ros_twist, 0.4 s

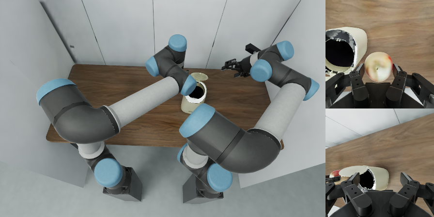R 507 -325 270, 31 45 -84, -4 -87 -48, 85. L 490 -42 212, 12 -2 -99, 9 100 -1, 59. Camera -151 9 1010, 50 1 -87, 4 -100 1

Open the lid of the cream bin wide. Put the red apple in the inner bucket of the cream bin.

right_twist: {linear: {x: 0.000, y: 0.000, z: 0.000}, angular: {x: 0.00, y: 0.00, z: 0.00}}
right_gripper: {position: 0.085}
left_twist: {linear: {x: -0.019, y: -0.186, z: -0.019}, angular: {x: -0.02, y: -0.15, z: -0.13}}
left_gripper: {position: 0.019}
